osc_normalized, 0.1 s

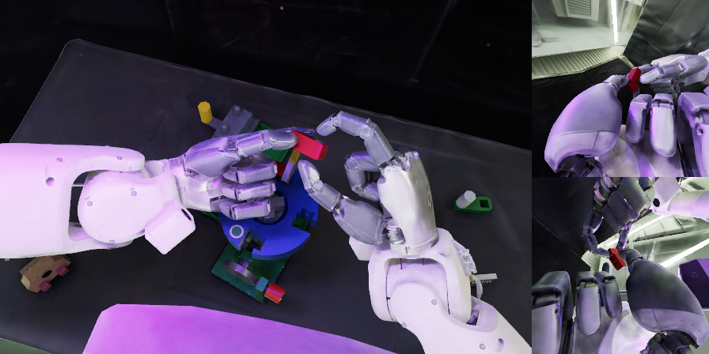R 412 3 364, 20 97 17, -85 26 -46, 31, tips -46 -73 200, -41 -111 199, -21 -75 99, -2 -79 92, 15 -87 82. L 415 22 366, 4 -79 61, 42 -54 -73, 21, tips -44 82 195, -43 112 197, -20 75 102, 0 77 96, 19 83 84. Camera 187 3 796, 38 9 -92, 24 -97 0

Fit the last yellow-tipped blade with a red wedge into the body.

[-0.008, -0.039, -0.004, 0.000, 0.000, 0.000, 0.29, 0.000, 0.000, 0.000, 0.000, 0.000, 0.000, 0.000, 0.000, 0.000, 0.000, 0.000, 0.000, 0.000, 0.000, 0.000, 0.000, 0.000, 0.000, 0.000, 0.000, 0.000, 1.00, 0.000, 0.000, 0.000, 0.000, 0.000, 0.000, 0.000, 0.000, 0.000, 0.000, 0.000, 0.000, 0.000, 0.000, 0.000]
